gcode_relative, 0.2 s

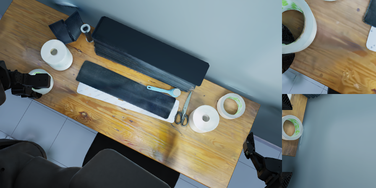R 373 -347 262, 79 19 -59, 23 -97 0, 105. L 171 498 31, 4 -8 -100, -89 -45 0, 18. Camera 161 6 1133, 17 9 -98, 44 -90 0

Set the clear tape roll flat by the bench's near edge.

T2 G91 G1 X-1.2 Y-0.2 Z16.3 A0.0 B0.0 C0.0 S0.0
